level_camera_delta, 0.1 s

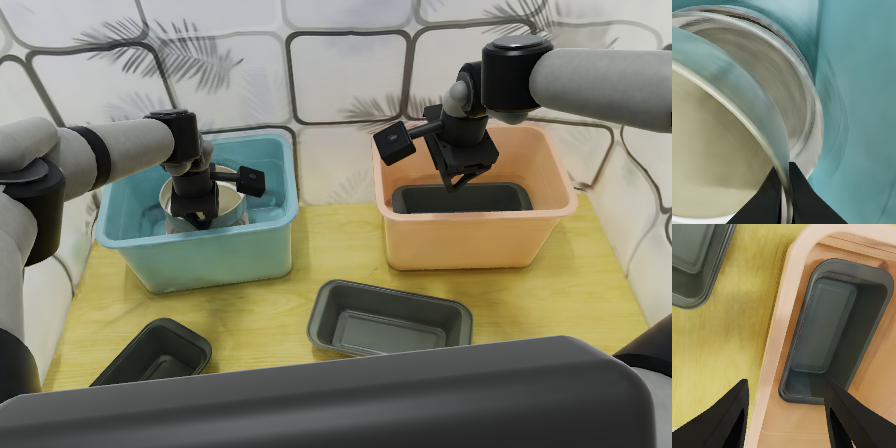R 140 514 527, -3 99 13, -24 -14 96, 40. L -244 650 564, -7 100 -1, 14 0 -99, 4. Camera 790, -3 76 65, 100 3 0

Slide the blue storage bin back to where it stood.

R500500500500500500499 L502506501500500501496
